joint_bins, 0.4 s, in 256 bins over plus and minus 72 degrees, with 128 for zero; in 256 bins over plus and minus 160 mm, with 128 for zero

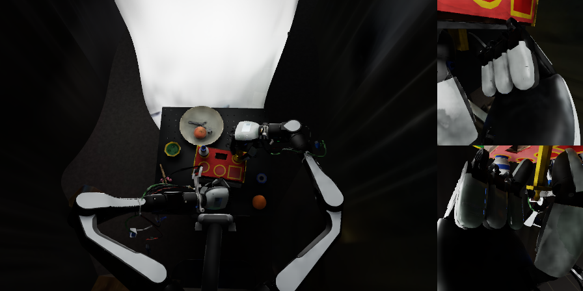R joints -18 -80 108 -93 66 41, 443 -71 115, -73 43 -53, -50 -86 0, 26, tips 40 97 68, 43 49 76, 23 76 1, 39 72 -12, 53 71 -25. L joints 43 -62 41 42 -21 97, 332 15 37, 25 -3 -97, -12 -99 0, 14, tips 34 -92 73, 36 -56 80, 15 -76 10, 30 -76 -4, 44 -76 -15. Camera 64 6 1184, 37 0 -93, 3 -100 1

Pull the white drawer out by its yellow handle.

130 126 139 128 136 127 90 128 129 128 128 127 128 128 128 128 128 128 128 128 128 128 131 130 123 123 128 134 0 128 130 127 128 126 127 128 128 128 128 128 128 128 128 128
